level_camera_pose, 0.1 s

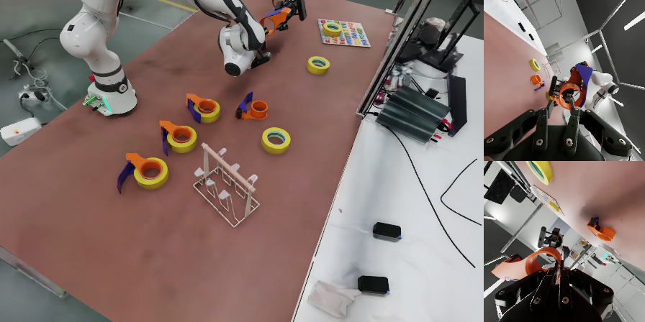R 135 646 1253, 39 2 92, -70 65 28, 8. L 211 646 1317, -42 1 -91, -38 -91 17, 42. Camera 873, 5 80 60, 100 -6 0
R534661563539502592430565528008 L553661579458501409462409517042

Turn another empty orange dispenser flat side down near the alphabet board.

R534659562542500591430564532000 L553661579458500409462409517042
